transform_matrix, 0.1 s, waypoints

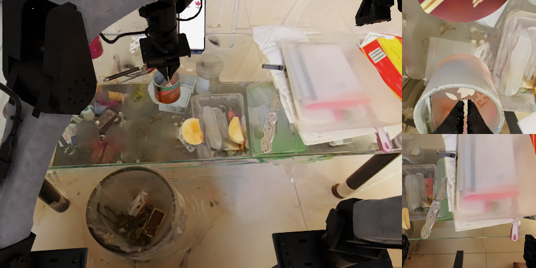R 275 -331 307, 48 -3 -88, -3 -100 1, 94. L 406 18 64, 2 -2 -100, 15 -99 2, 6. Camera -82 0 558, 54 -8 -84, -8 -100 5
right matrix: 0.877 -0.034 0.479 0.275 -0.024 -0.999 -0.026 -0.331 0.480 0.011 -0.877 0.307; gripper: 0.094
left matrix: 0.989 0.149 0.021 0.406 0.149 -0.989 -0.016 0.018 0.018 0.019 -1.000 0.064; gripper: 0.006

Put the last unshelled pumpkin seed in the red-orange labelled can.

right matrix: 0.877 -0.034 0.480 0.275 -0.024 -0.999 -0.026 -0.331 0.480 0.012 -0.877 0.307
left matrix: 0.989 0.146 0.009 0.403 0.146 -0.989 -0.016 0.019 0.006 0.017 -1.000 0.065; gripper: 0.000
